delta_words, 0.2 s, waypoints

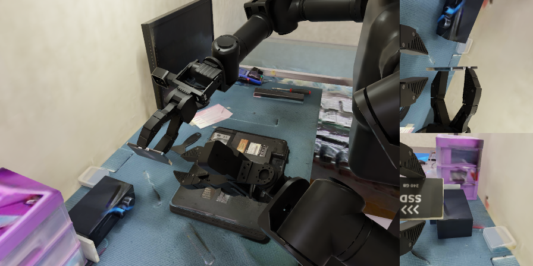R -129 461 576, -55 49 -67, 22 87 45, 69. L -36 458 518, -67 44 60, 38 -49 78, 36. Camera 604, 0 58 82, 100 0 0

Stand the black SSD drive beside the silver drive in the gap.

R left 1 up 1 close 12 L right 0 tipaway 0 open 1
